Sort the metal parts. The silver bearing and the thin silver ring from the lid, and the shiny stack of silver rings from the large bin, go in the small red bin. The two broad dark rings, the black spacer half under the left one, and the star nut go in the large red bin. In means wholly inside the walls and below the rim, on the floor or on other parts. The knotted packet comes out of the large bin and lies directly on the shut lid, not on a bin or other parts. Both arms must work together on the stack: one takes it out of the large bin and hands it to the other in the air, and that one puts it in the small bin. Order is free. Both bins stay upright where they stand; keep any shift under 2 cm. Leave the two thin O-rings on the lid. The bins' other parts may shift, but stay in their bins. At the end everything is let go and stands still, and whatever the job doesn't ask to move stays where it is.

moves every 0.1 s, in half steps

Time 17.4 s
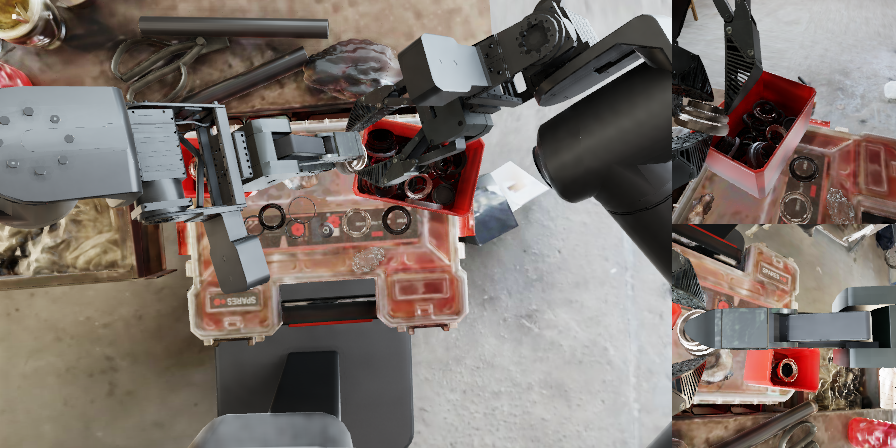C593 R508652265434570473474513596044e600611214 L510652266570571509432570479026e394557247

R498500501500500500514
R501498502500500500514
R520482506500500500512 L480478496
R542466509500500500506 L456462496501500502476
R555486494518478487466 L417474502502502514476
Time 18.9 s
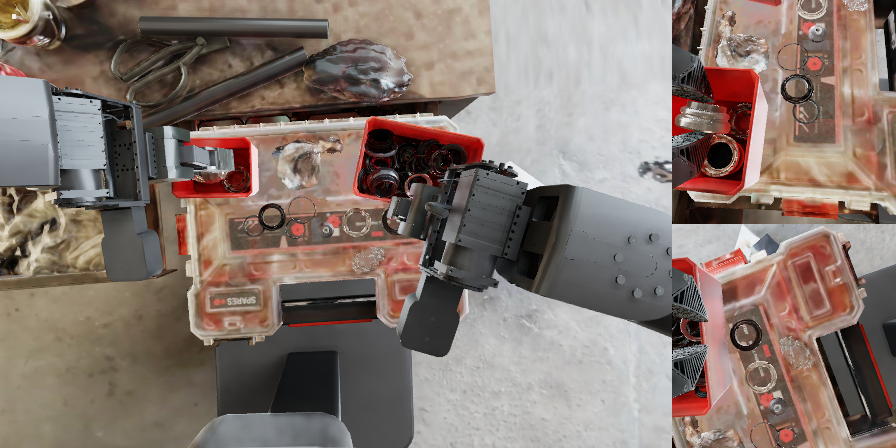C593 R530666246496600504404496526022e609597207 L463673265525597501403525493024e388550241

R518594467502492495500 L505568497
R517596476 L501536502
R512586488 L496514502
R506548493 L495502504
R504516494 L496502506
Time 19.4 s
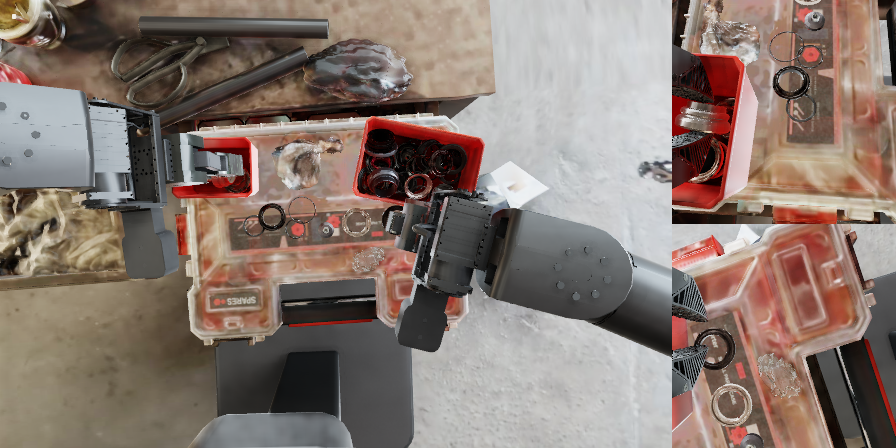C593 R532684242498600503403497525022e609601204 L464679264525597500403525492024e391555245

R504502500 L496502506
R504502500 L495502504
R504502500 L495502504
R504500500 L496502502
R504500500
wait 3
R503516501512500497500 L500498500500500500514
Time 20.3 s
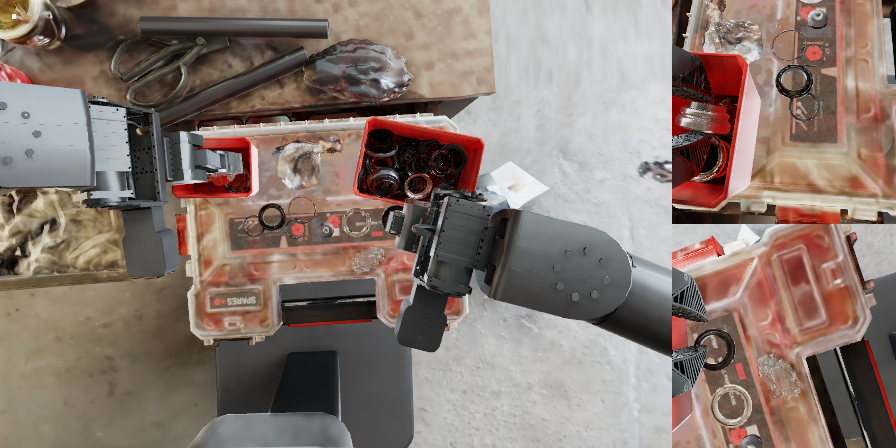C593 R533684243499600506403498525022e609602204 L464680265524597500403524492025e391554244

R504532503523500493500 L500498500500500500507
R497540488512500497500 L493472499500500500505
R496542486 L487448500
R497532499 L475424499499494498500
R499522498 L463414493496488500500
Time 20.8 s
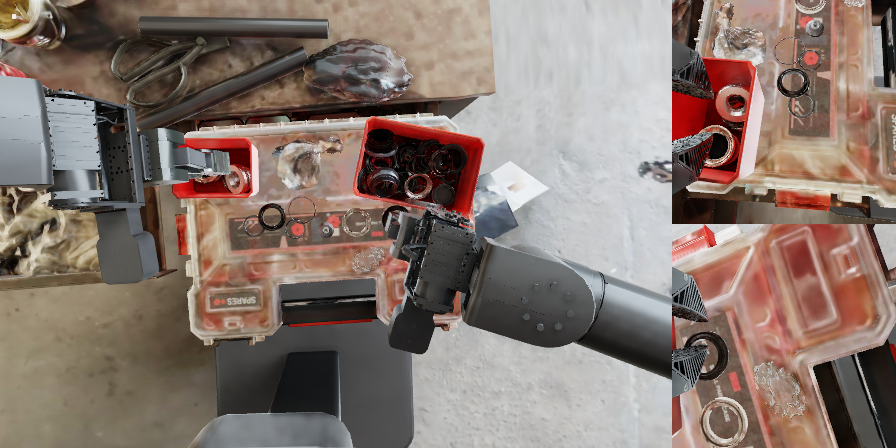C593 R533693244502599514403498525022e608605201 L460669263524597499403523489031e385549239

R497510499500500500478 L447432485487466502500
R497504499500500500478 L437456479479446501500
R501502497498500501486 L429470472474440501500
R504502498498500501490 L430470474474440501500
R504502498499500498491 L432470473475440503500e432524417
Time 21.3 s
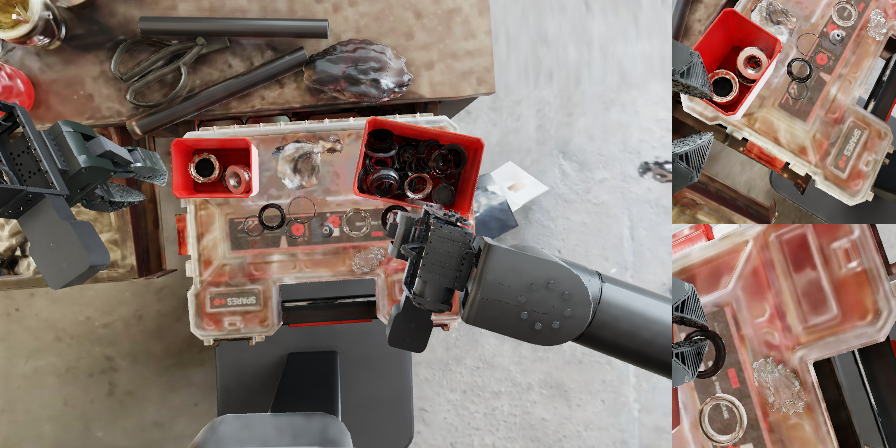C593 R533693244501599514403497525010e607606201 L442659256523597489420512441031e370548222

R504502498499500498491 L432470473475440503500e436534411
L443472474478446500500
L450474479482454500500
L475484490491474500500
L496492502499492498500
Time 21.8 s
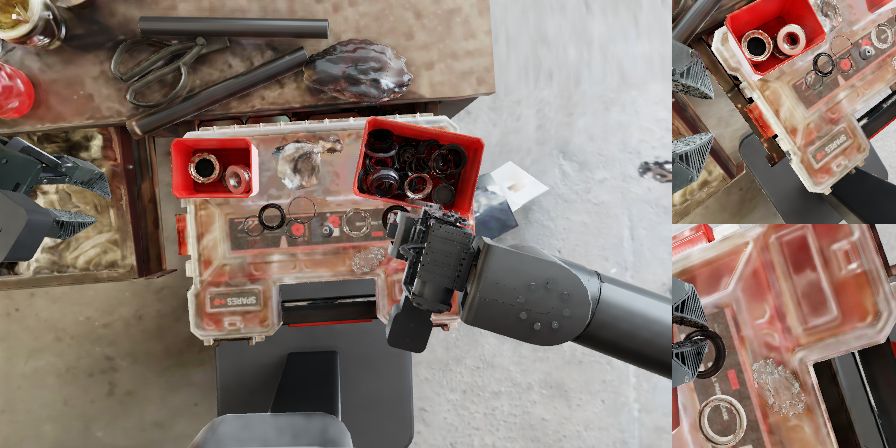C593 R533693244501599514403498525010e607606201 L430654250527595483448499415031e360554206

L503496501
hold
hold
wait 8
R498482486
R495462471
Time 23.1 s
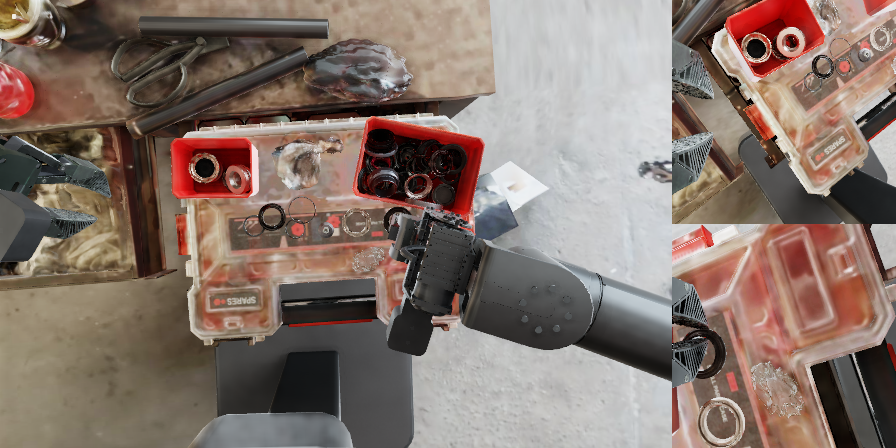C593 R533691242502599513403499526009e608605201 L430654251528595483448500415031e360554205

R493422477501490497491
R497394493501482493491
R499380521503480492491
R500382533506480493491
R515420575507480492491
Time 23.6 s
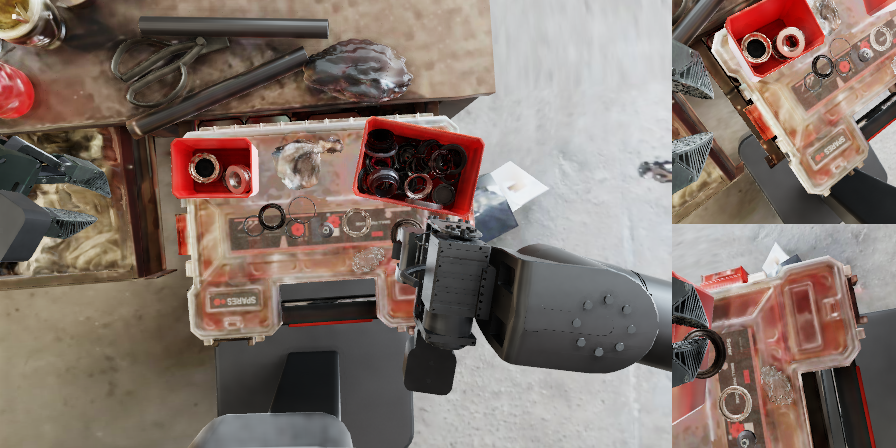C593 R534668241507599511401506510009e609599206 L430654251528595483448500415031e360554205

R530458605507480492491
R537492615507486492491
R535512607506488493491
R521544568501494497491
R510566535
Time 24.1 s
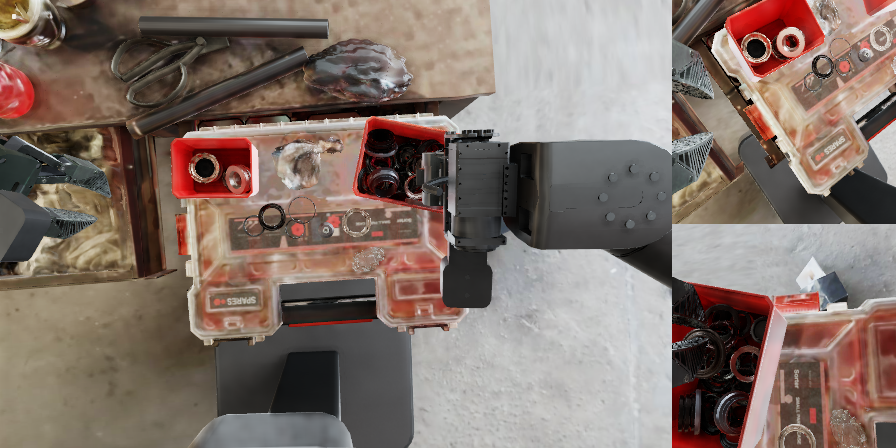C593 R543671263512598515401512500009e606599213 L430654251528595483448500415031e360554205

R505566511e495508504
R504554503e495504504
R503524505
R498504505
R495498503
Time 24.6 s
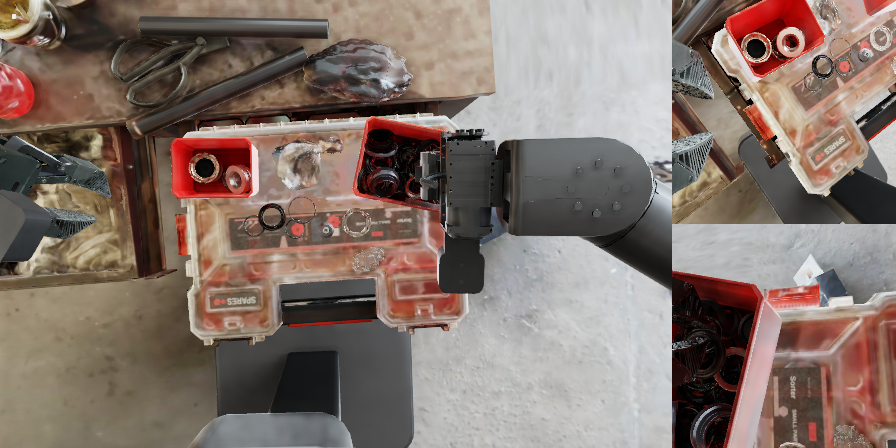C593 R544680264512598514401512500009e605601214 L430654251528595483448500415031e360554205

R495498503
R496498502
R496498502
R496498502
R496498502
R498498501
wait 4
R501498502500500500514
R501498502500500500510
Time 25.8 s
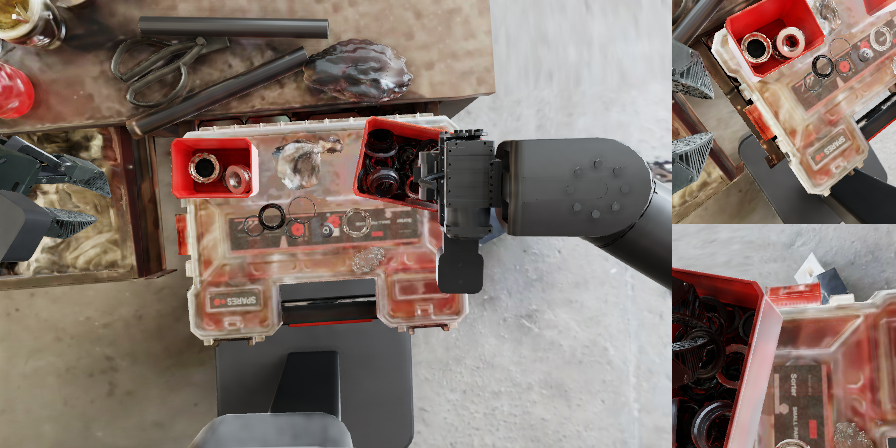C593 R543680264512598515401512499013e605601214 L430654251528595483448500415031e360554205

R496472497500500500508
R494448492
R484430490501504502518
R478426486499508503518
R461452479492530511514
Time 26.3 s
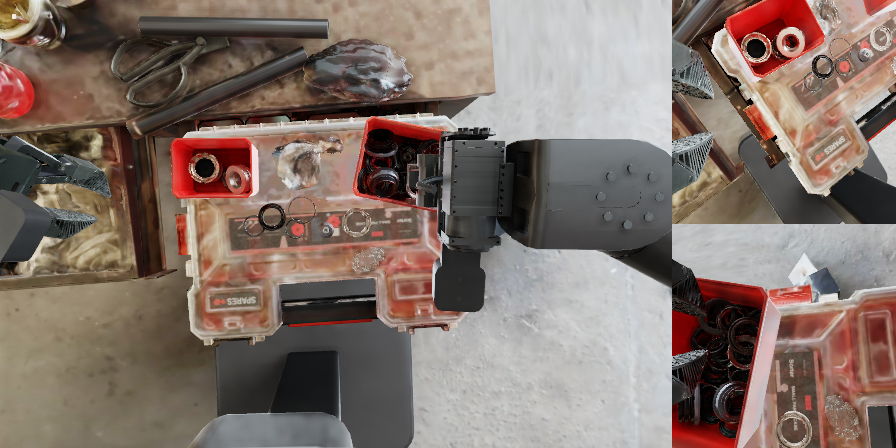C593 R539667261510599512401510507033e606598215 L430654251528595483448500415031e360554205

R449478476486552518505e497500508
R442496466482558522500e496506506
R443498468481556520500
R442500466481556520500
R438500463482556522500
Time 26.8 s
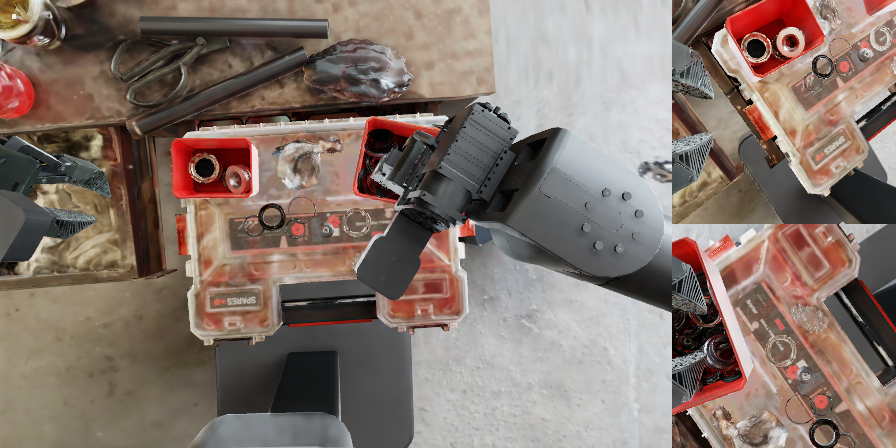C593 R525665254493600495418497557035e604602215 L430654251528595483448500415031e360554205

R440502462482558522500
R440504462480558523500e490522498
R440514462481550520500e486526498
R446524466484544517500
R444554462489522510500
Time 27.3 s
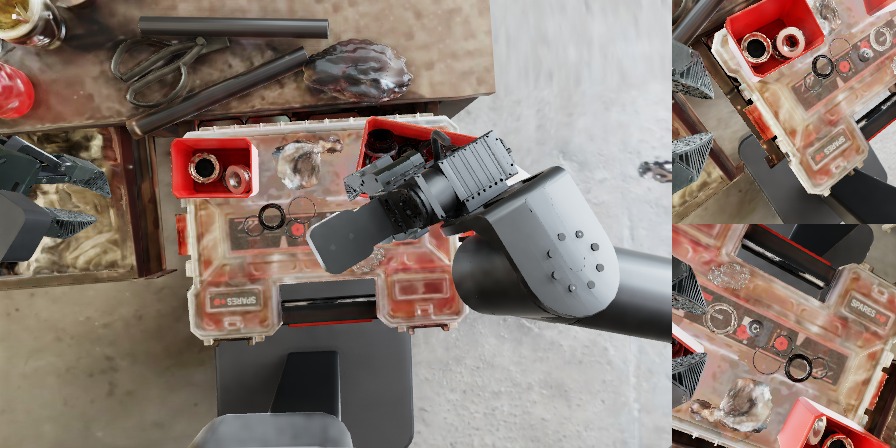C593 R511668248473596491453495588035e601609214 L430654251528595483448500415031e360554205

R447580459495504503500
R457580465
R469568473
R484538485
R495514489
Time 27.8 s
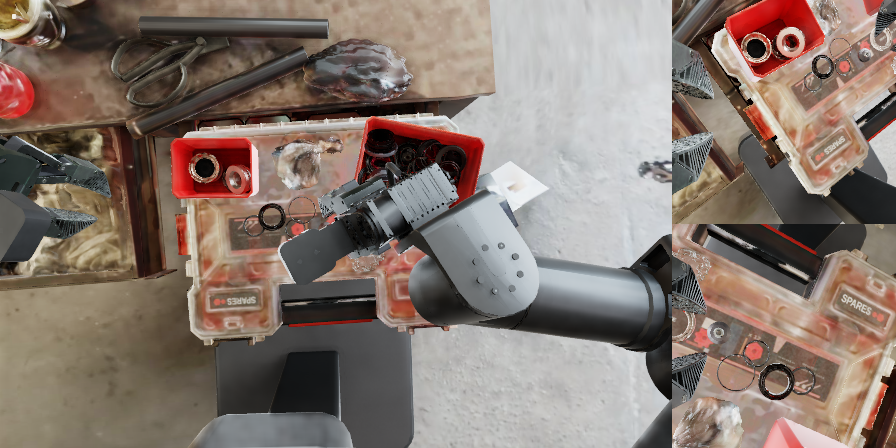C593 R503682242472595489454497589035e595618213 L430654251528595483448500415031e360554205

R499502498
R499502498
R501504497
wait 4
R494522496
R486542493
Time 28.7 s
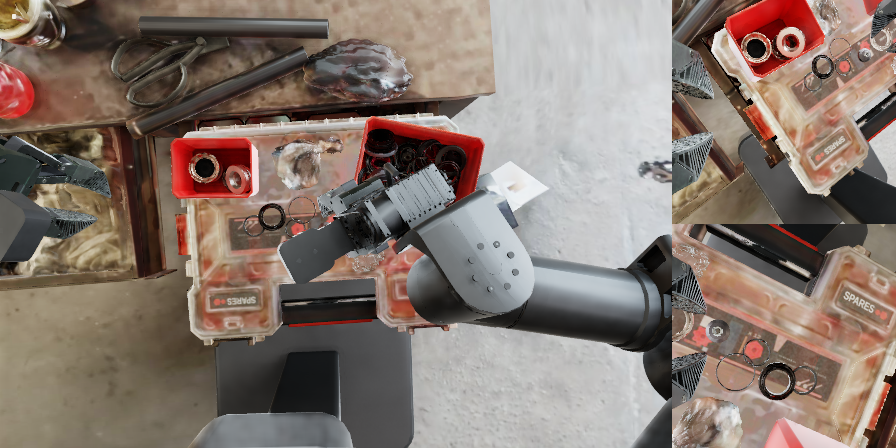C593 R502685242472595489454496589035e594619213 L430654251528595483448500415031e360554205

R483548488
R486544489
R492524493498500501464
R496508495498500501464
R497500499500500500474
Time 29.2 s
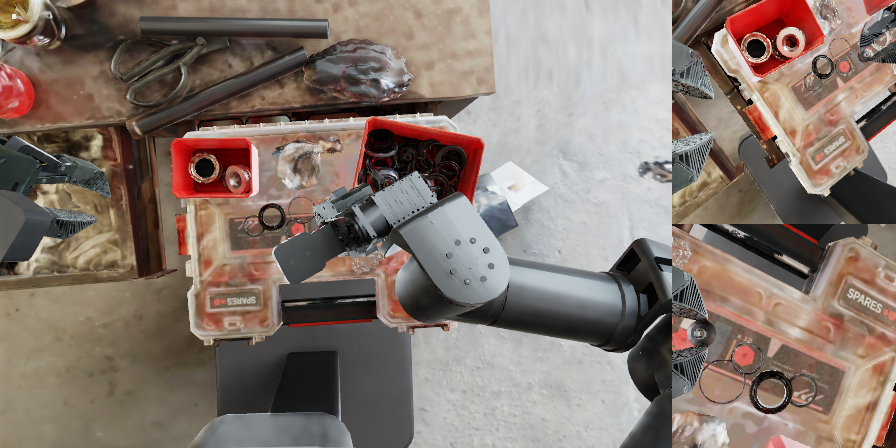C593 R500692241472595489454497589023e592621212 L430654251528595483448500415031e360554205

R498500501500500500477
R500500500500500500477
R500500500500500500477
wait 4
R509472505502498499490
R519446511503496496490
R533410527512490492490
R542390538517486490490
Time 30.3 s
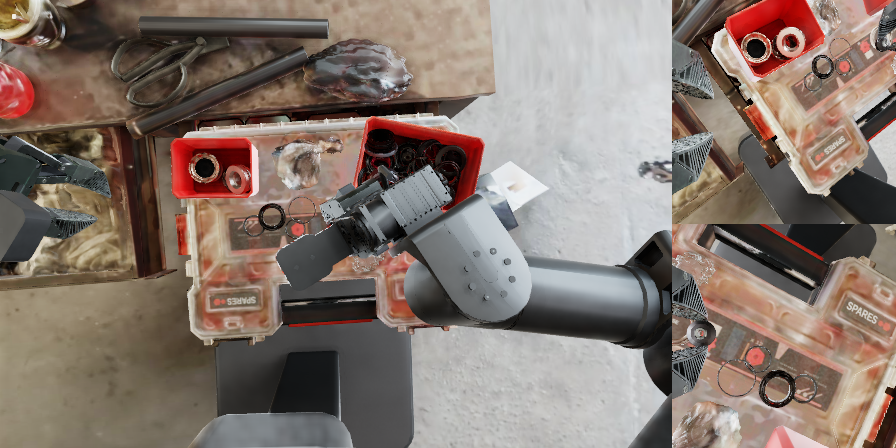C593 R505680242476597490449497586023e595616215 L430654251528595483448500415031e360554205

R553388546521484488490
R561394553521484488490
R582432565521484488490
R600466576521486488490
R617496578519490484490
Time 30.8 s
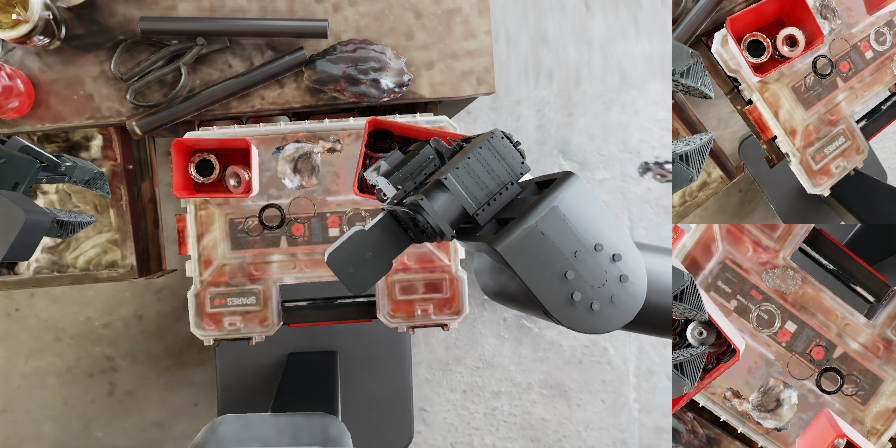C593 R523663256487599503435489575023e605600215 L430654251528595483448500415031e360554205

R617506578519490484490
R579542553511494490490
R540572534505500496490
R510578506
R497566499
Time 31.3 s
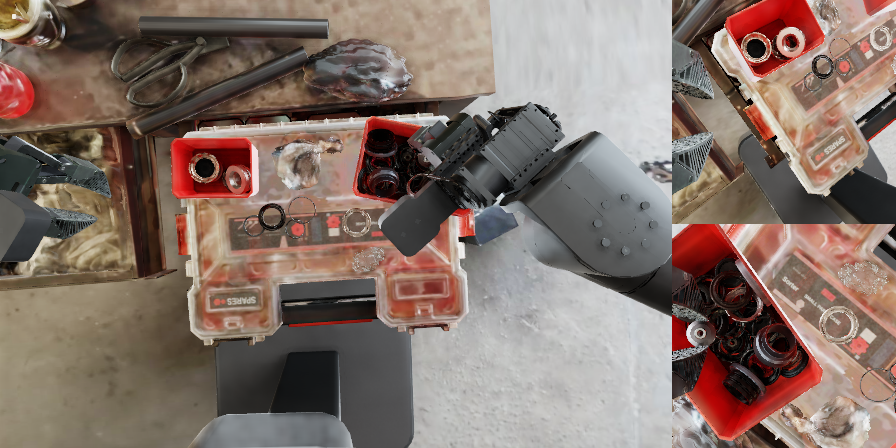C593 R537675267492599511432487572023e609595209 L430654251528595483448500415031e360554205

R495536498
R497514495
hold
hold
R500498500500500500514
R500498500500500500510
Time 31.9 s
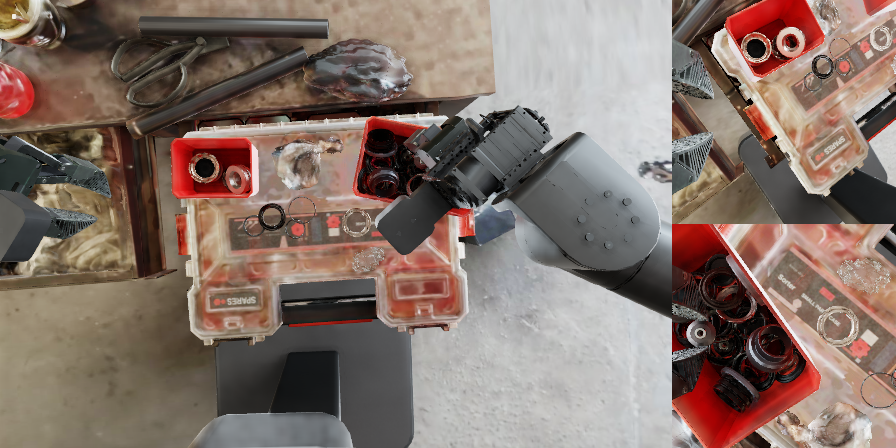C593 R536679267492599510432487572027e609597210 L430654251528595483448500415031e360554205

R503474496500500500508
R505448496
R479432488498502501487
R449430477495506504487
R408454464492508511490
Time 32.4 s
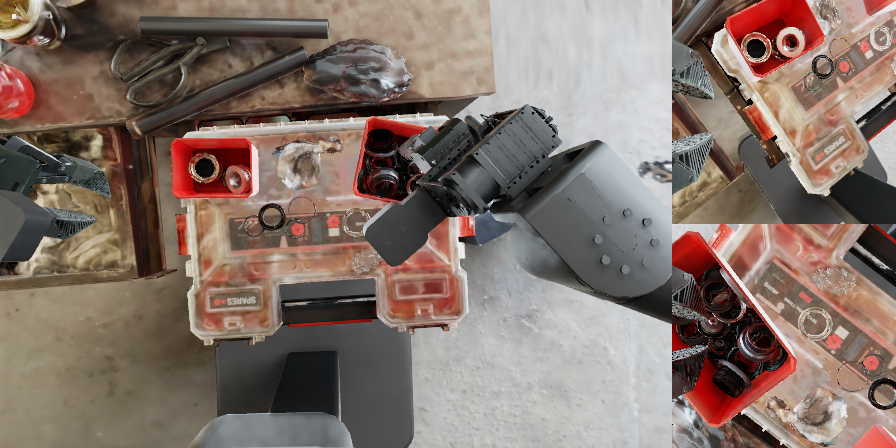C593 R531667262491599506435490576022e607597212 L430654251528595483448500415031e360554205

R390480459488510512500
R379498451487508515500
R380504453487510515500
R386526452485510514500
R390544455485508514500
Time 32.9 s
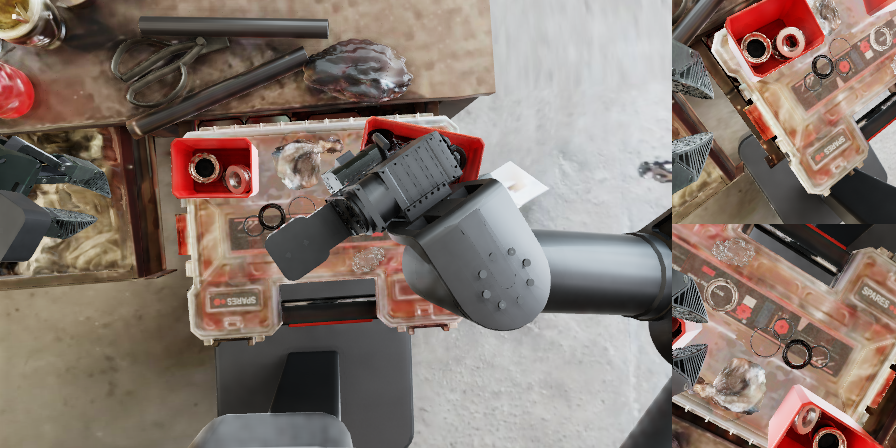C593 R503669252480598497446492584020e591614223 L430654251528595483448500415031e360554205

R401558454485510511500e431550526
R403564455485512511500e433546518
R426552464486508509500
R442540472490506507500
R469522481495504503500
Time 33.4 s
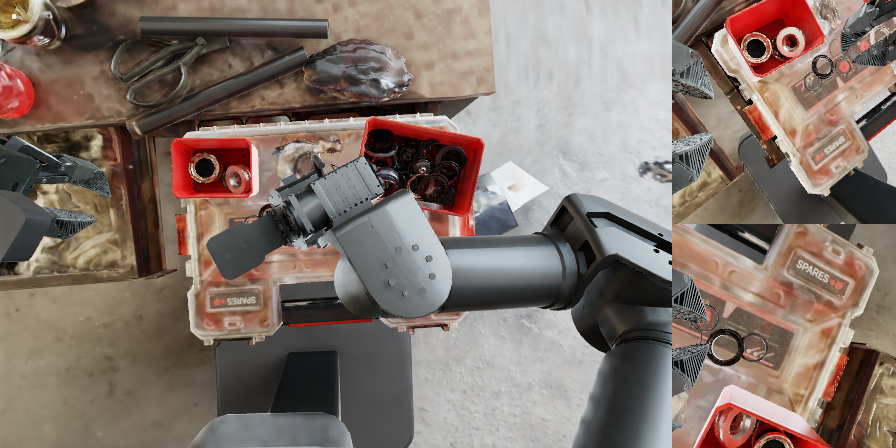C593 R485681244472595489454496588020e578624226 L430654251528595483448500415031e360554205

R489506490
hold
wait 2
R495520498
R487542495
R486548489
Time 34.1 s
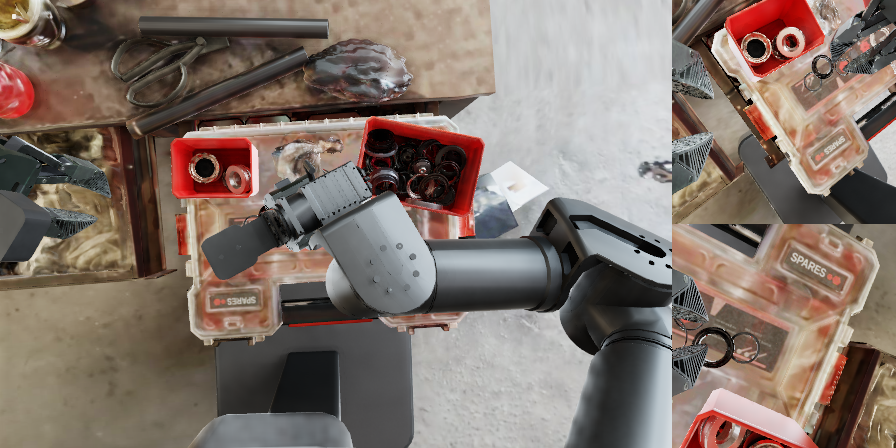C593 R482687243472595489454496589020e576627224 L430654251528595483448500415031e360554205

R488544488
R493524494498500501480
R497508495498500501480
R499500498498500501487
R499500498500500500494
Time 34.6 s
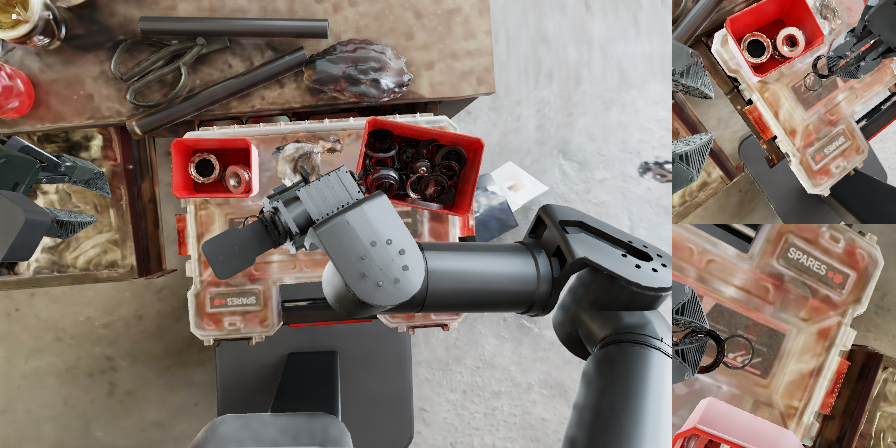C593 R481691242472595488454497589006e575628223 L430654251528595483448500415031e360554205

R500500500500500500495
R500500500500500500495
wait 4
R513474505
R527448509500498500495
R551416524504496498495 L522516494504500505484
R570400531503494496495 L543532488506500508484
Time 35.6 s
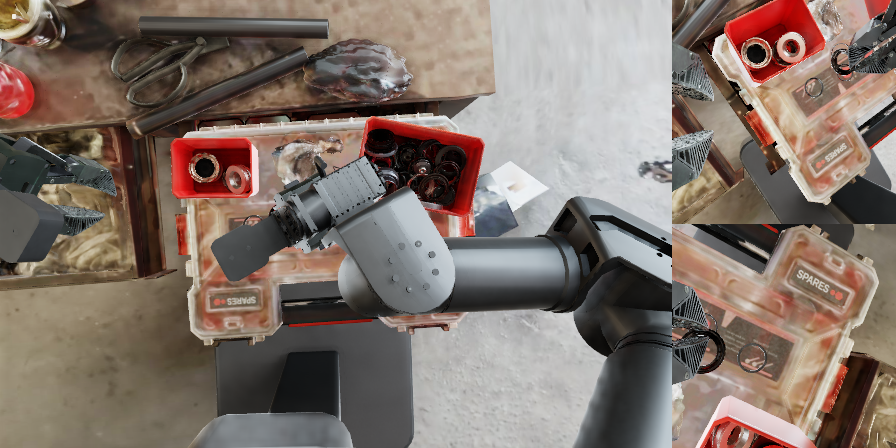C593 R488679243473595486451499587006e581623224 L433656251526596486449502414023e363553210

R583400540505494496495 L568550470505502515488
R589406542505494496495 L584564467509500520495
R606440545505496496495 L595570457508504521500
R620470552505496496495e595414453 L598572455508506521500
R633494547502498495495e592410441 L601570456509506518500
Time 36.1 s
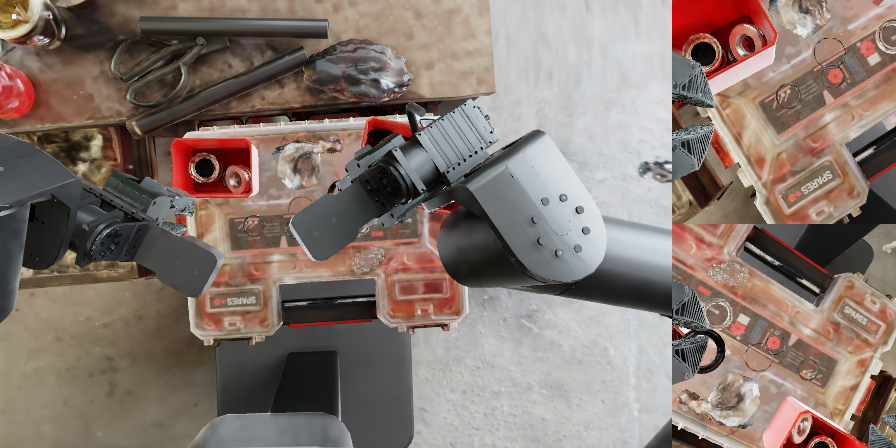C593 R512664252476596485444499583006e599606220 L453671245509600497452502413015e388552241

R639500556504498494495 L604568457509504518500e661608612
R639506549503498492495 L588556467507502514500e634608573
R638510543501498493495 L576546468503502507500
R592540525 L541526483
R549572510 L516510492
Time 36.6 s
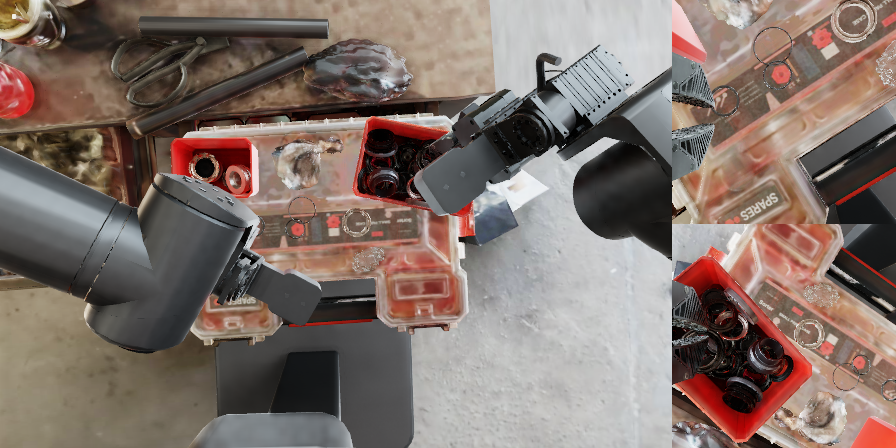C593 R540668262480597487442498582005e611591209 L469682239500600502451502413015e415570256

R508578489
R494568487
R490538489
R497514493
hold
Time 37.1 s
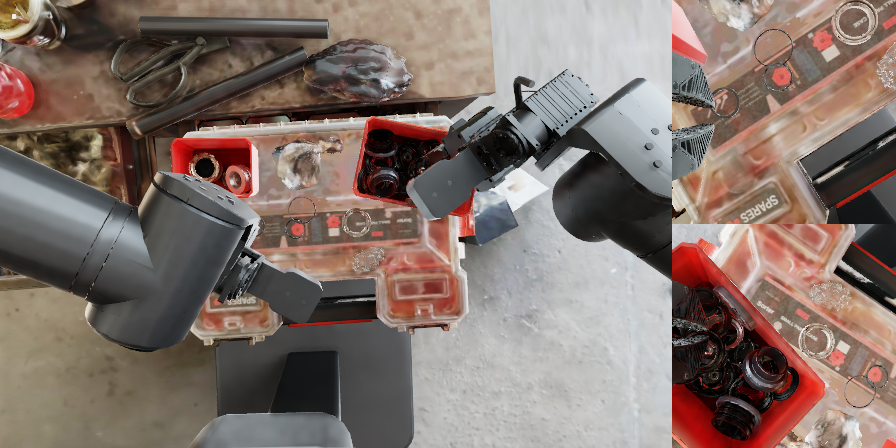C593 R540679260480597486442500582005e610595208 L469682239500600502451502413015e415571256

hold
R500500500501498497514 L499526498
R501498502501498497514 L497550499
R504474503500500500511 L495552494
R508450507500500500505 L496540495
R535426514 L499522498498500501484
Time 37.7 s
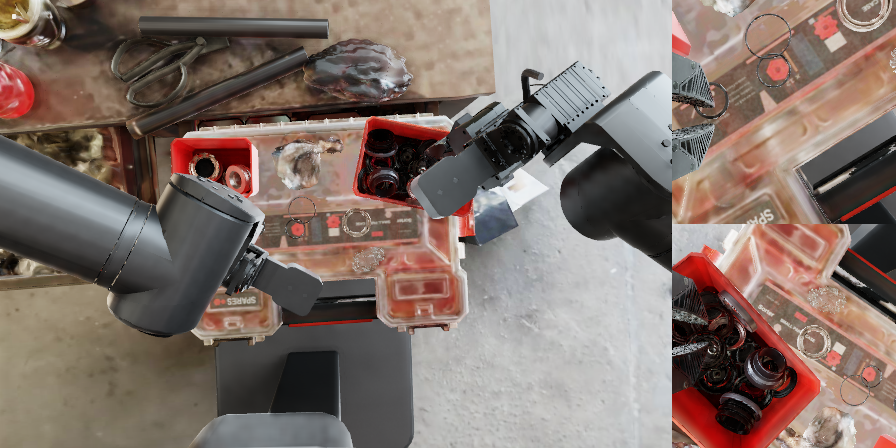C593 R541673260480597485442501581017e611592207 L469691240500600502451502413012e416576257

R557414513 L499508498498500501484
R591430505 L502500499500500500490
R609452497 Le496510500
R623464493 Le495512498
R624464490499504498500
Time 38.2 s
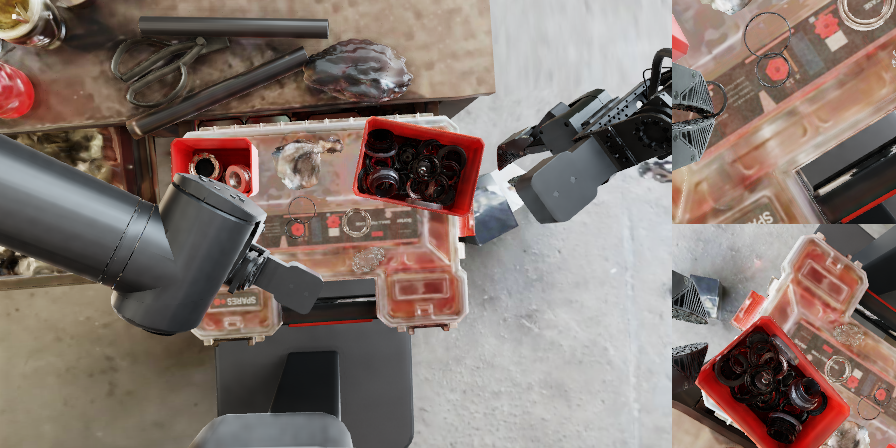C593 R562658260479597486441499580018e616574197 L469692240499600502451502413004e416578256

R621464489
R621466489
R597474489
R576480493
R539490495
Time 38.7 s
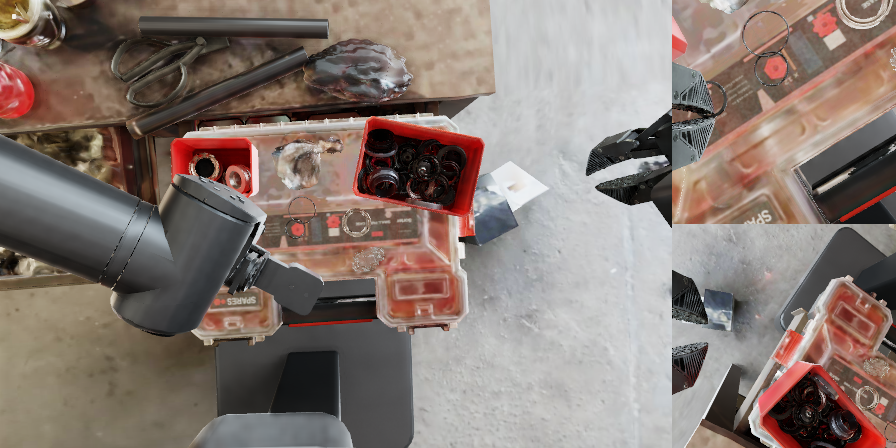C593 R585651258479597486442499581018e617563190 L469692239500600502451501413004e416577256

R517496499
R504500498
hold
L512476506498500496497
L524450509497498493497
L561428531495492480497
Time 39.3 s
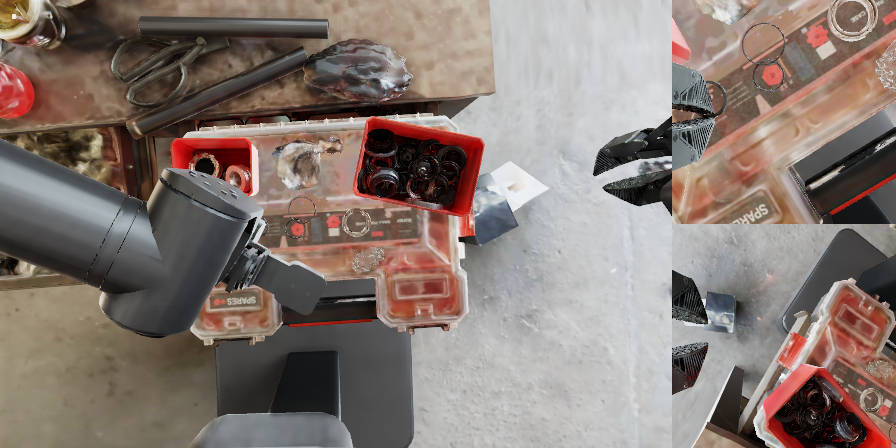C593 R586651257479597486442500582018e617563190 L473686239503600498452500412004e414574256

L589422544492488473497
L600418557492484469497
L601418554492484469497e472486493
L603426553492484469497
L609434552489486468497
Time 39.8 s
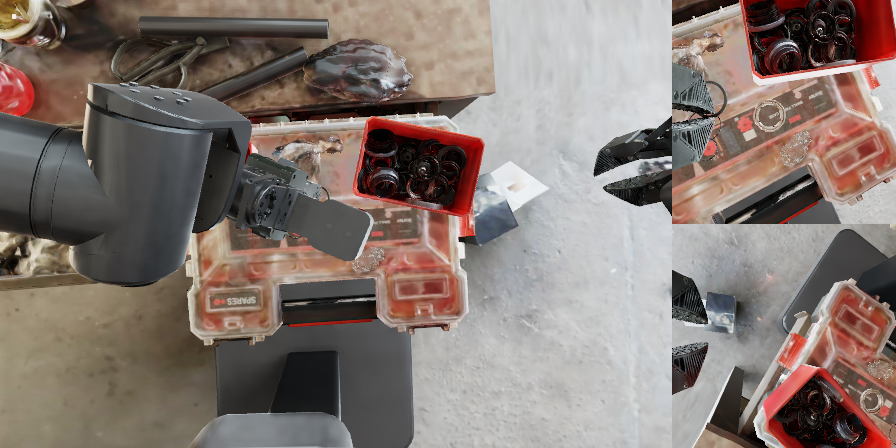C593 R586651257480597486442500582018e617563190 L498667251531595491464503407004e409570255

L613460552487486468497
L618482557489484468497
L617504546485484469497
L616514544486486471497
L593542522492492484497
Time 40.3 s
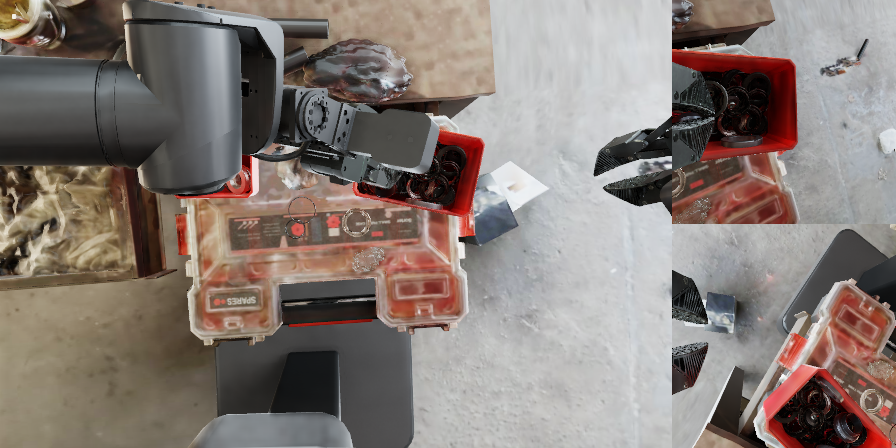C593 R586651257480597486442500581018e617563190 L527665263556582487476501403004e416581256

L571566500496496495497
L551566487
L539556488
L521530497
L508510498e505518497
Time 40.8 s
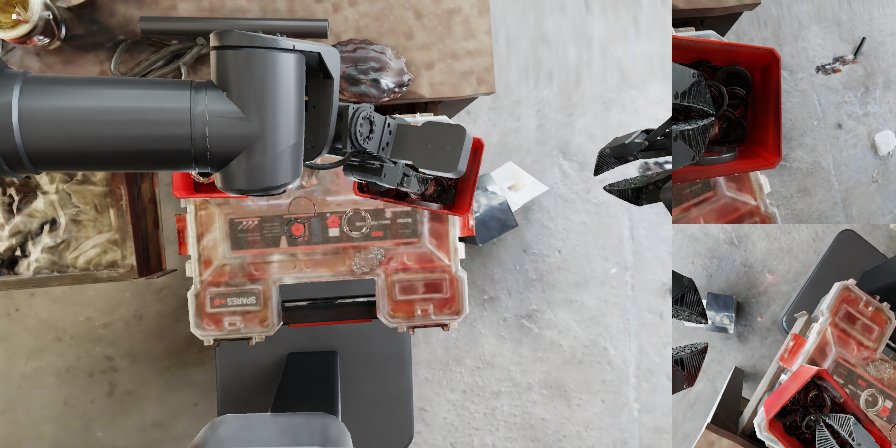C593 R586651257480597486442500581018e617563190 L537677261557581486476500403004e427590256

Le499512498
hold
hold
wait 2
L498500501502500499514
L498500501502500499510
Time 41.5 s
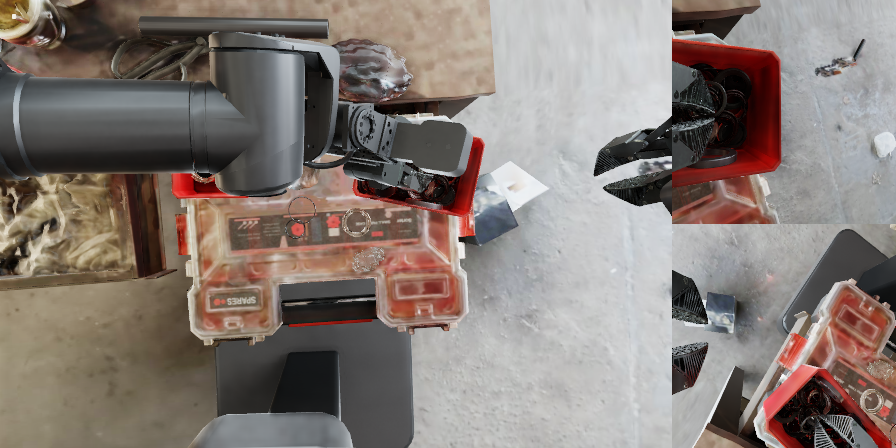C593 R586651257480597486442500581018e617563190 L537677262557581487477500403008e426590256

L486478502500500500507
L474458506
L449442500504500505508
L432436483505500511508
L427458453508502521506
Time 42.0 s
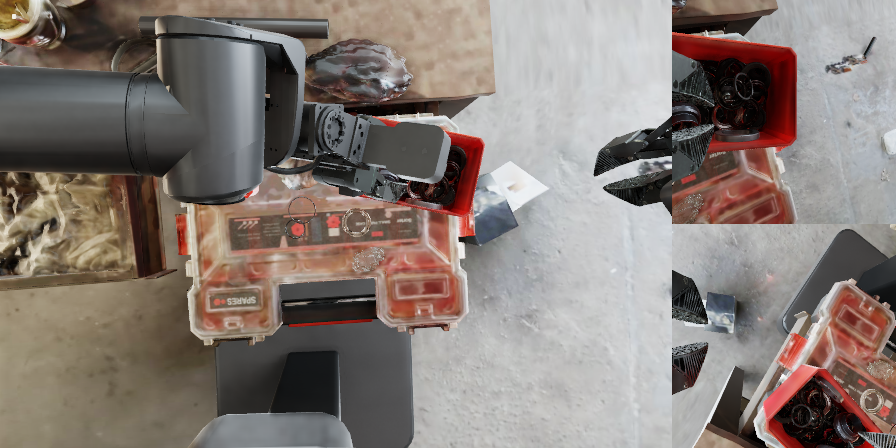C593 R586651257480597486442500581018e617563190 L525667259551585488478499402018e419584256

L428482432513502527500e496480502
L428500413512504530500e514500502
L433504410510504531500
L453544434505504520500
L477580460503502507500
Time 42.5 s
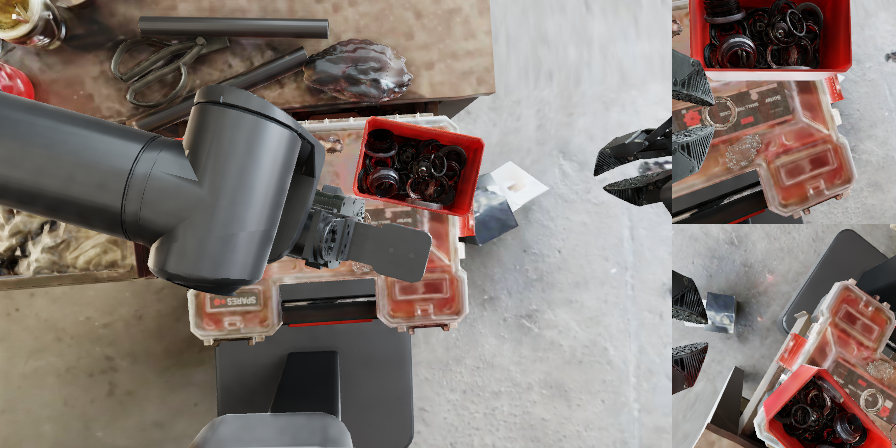C593 R586651257480597486442500581018e617563190 L510671242531595496477503403019e421584257

L483588477
L492572484e502528495
L497538495e501508497
L495514498
hold
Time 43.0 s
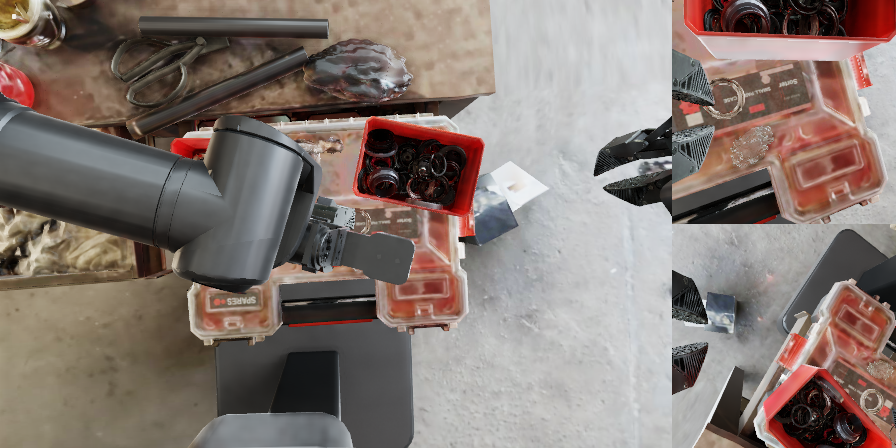C593 R586651257480597486442500581018e617563190 L508683240529595495477502403019e422590255

hold
L508520498
L514542498
L512550492
L510548493
L506528495498502501480
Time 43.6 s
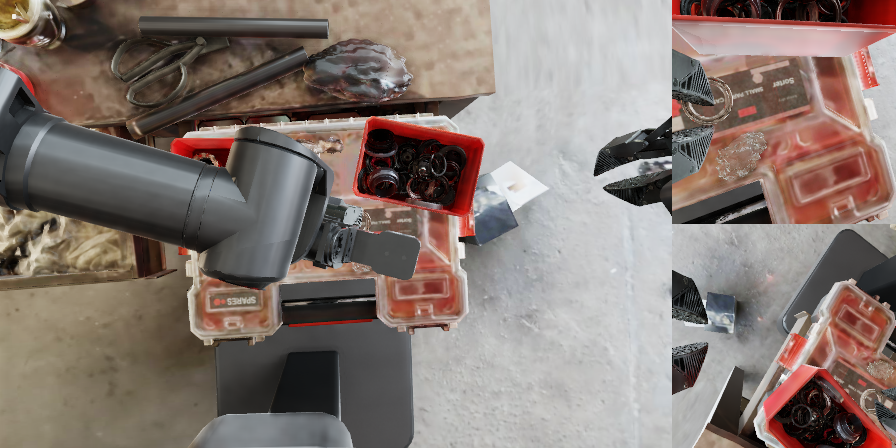C593 R586651257480597486442500581018e617563190 L511692240530595496477503403016e425594255

L499510494498502501480e500516496
L500500500500500500487e496512495
L500500496499498498492
L501500497499500498492
L499500498500500500492
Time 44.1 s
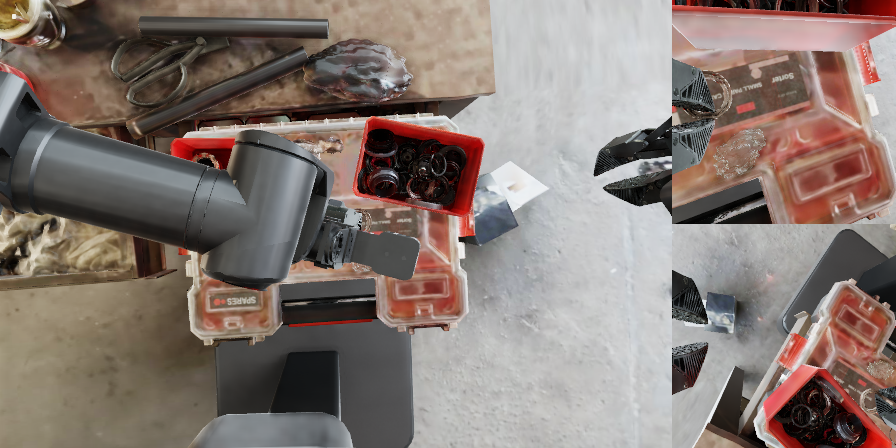C593 R586651257480597486442500581018e617563190 L511692239530595495476502403008e425596254

hold
hold
hold
hold
L487474506497498504492
L470450512496496506492
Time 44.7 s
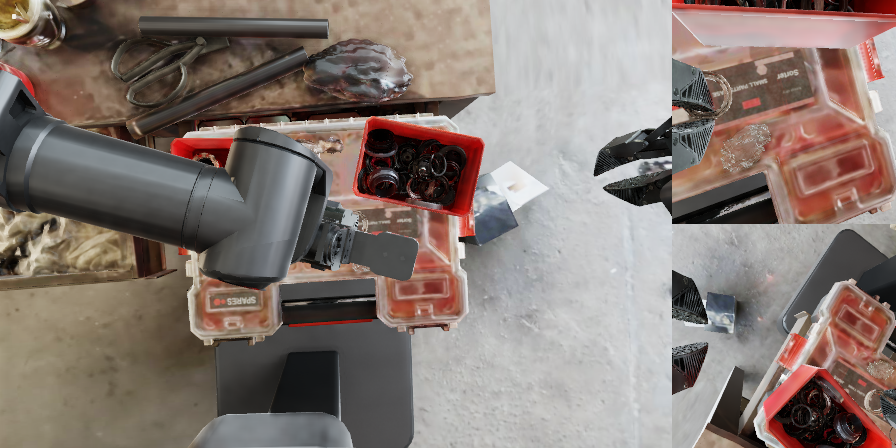C593 R586651257480597486442500581018e617563190 L508690239528596493477500403008e424594254

L446424536494492512492
L424414549490488520492
L418408561491486524492
L418408561491484524492
L413414564489484523492e480380500
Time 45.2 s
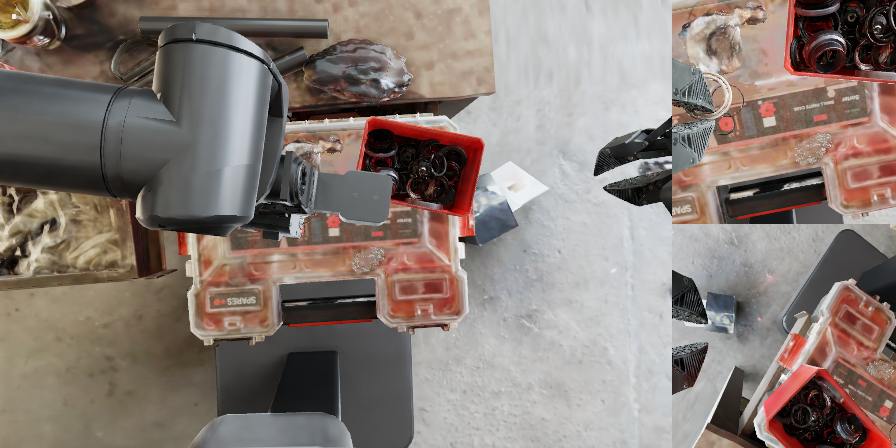C593 R586651257480597486442500581018e617563190 L489669248510598483488484402008e418577256

L407422566489484523492e481372493
L390446576493484528492
L385468575492484526492
L389496559491486524492
L397514549492488520492e491466491
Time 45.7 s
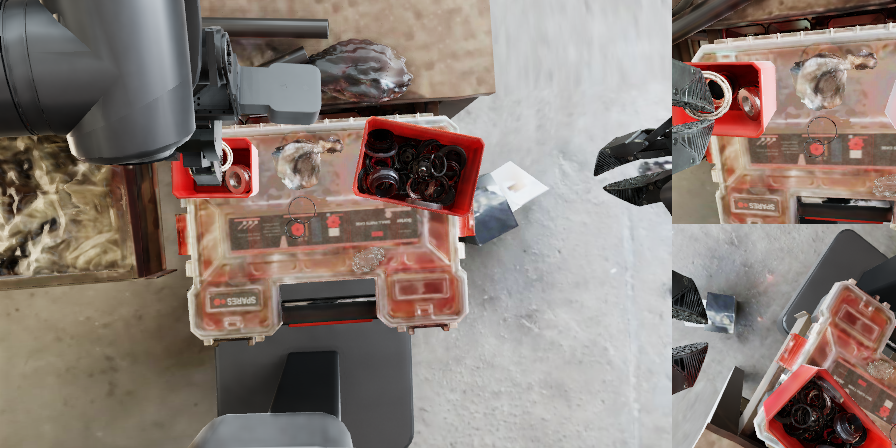C593 R586651257480597486442500581018e617563190 L462660263492596473504473404008e413559254

L434550514494492512492e495502498
L463578493501496506492
L486580471
L490572474497500499491
L495536485497500499491
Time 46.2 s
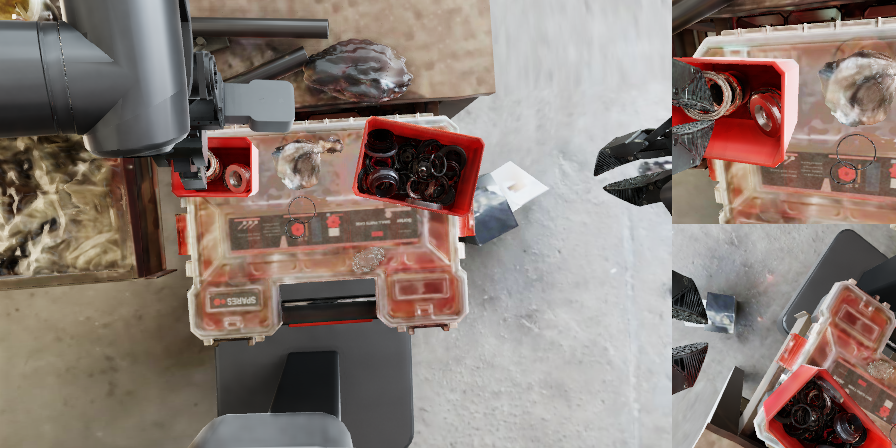C593 R586651257480597486442500581018e617563190 L455676261489595472507473404009e412565255

L497510495498500501491
hold
hold
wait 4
L500500500500500500514
L500498500500500500511
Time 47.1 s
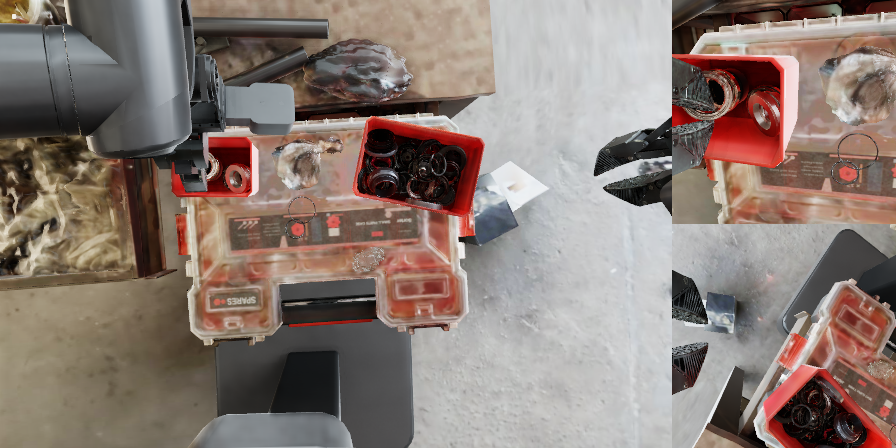C593 R586651257480597486442500581018e617563190 L455676261489595472507473404013e411565255

L504470509500500500508
L508444516
L482416518
L451402510
L440416504
